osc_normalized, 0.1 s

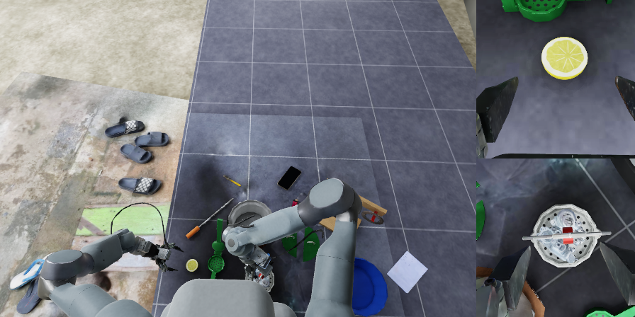R 218 -100 235, -19 -29 -94, -83 55 0, 63. L 266 276 72, -14 -69 -71, -98 19 0, 84. Camera 73 -28 1434, 49 3 -87, 4 -100 -1

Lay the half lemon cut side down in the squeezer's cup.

[0.000, 0.000, 0.000, 0.000, 0.000, 0.000, -0.26, 0.000, -0.015, -0.018, 0.000, 0.000, 0.000, -0.68]
